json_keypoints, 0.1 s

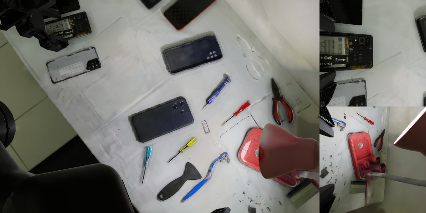R 279 -219 127, 83 14 -54, 16 -99 -1, 82. L 217 506 27, 44 -17 -88, -35 -93 0, 73. Camera 203 24 1022, 9 12 -99, 79 -62 0
{"right": {"points": [180.0, -235.1, 192.4, 271.3, -168.0, 127.7, 287.5, -269.1, 126.6]}, "left": {"points": [164.4, 525.8, 133.4, 200.3, 462.3, 27.4, 233.3, 549.2, 27.3]}}

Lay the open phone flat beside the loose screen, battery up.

{"left": {"points": [164.8, 527.3, 114.1, 203.2, 470.8, 8.1, 231.0, 543.0, 7.9]}}
